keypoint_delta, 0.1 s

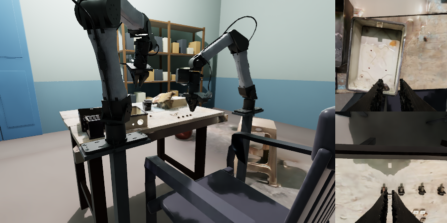R 134 204 921, -4 100 0, -78 -3 -62, 8. L -137 60 795, -21 93 30, 84 1 54, 22. Camera 245, 0 23 97, 100 0 0

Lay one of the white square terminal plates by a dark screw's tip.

R503525503503500499515502508 L500500500496500498504500503
